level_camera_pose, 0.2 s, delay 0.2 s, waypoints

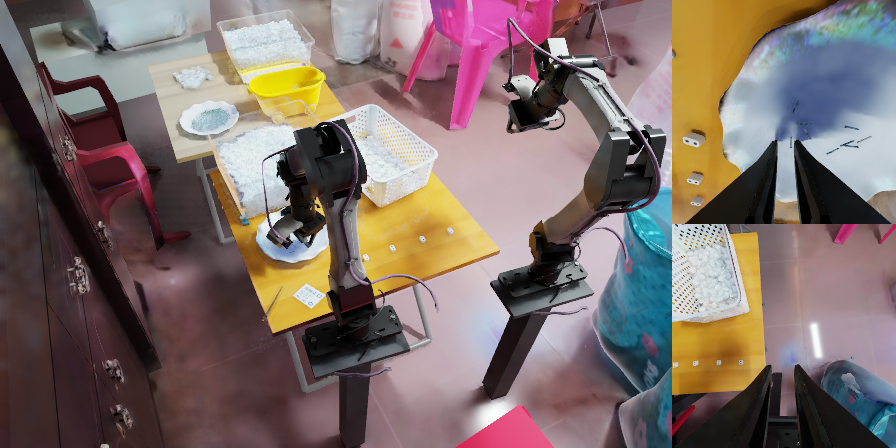R 419 732 1015, -17 87 45, 94 1 34, 23. L -80 969 872, 1 100 -3, -70 3 71, 16. Camera 991, 0 72 69, 100 1 0
R605683504483587545594501534023 L480742468501600497430503571016

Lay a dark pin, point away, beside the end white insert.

R605683504483588545594500534023 L480742469501600499430501571016
